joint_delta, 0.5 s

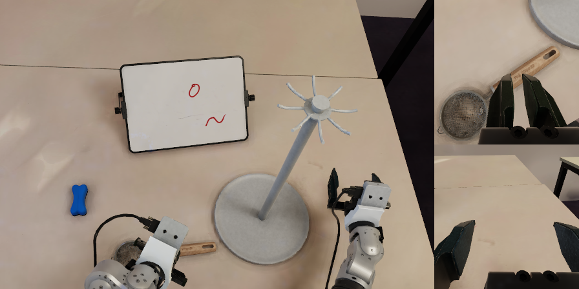R joints -37 -35 -23 52 15 -2 24, 430 -366 108, 99 -10 -10, -11 -99 -3, 82. L joints -31 3 -11 -25 -97 91 85, 285 9 78, 64 -29 -72, -44 -90 -3, 11. Camera 10 22 917, 51 -11 -85, -3 -99 11

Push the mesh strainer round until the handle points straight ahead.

L473522368521425379565489
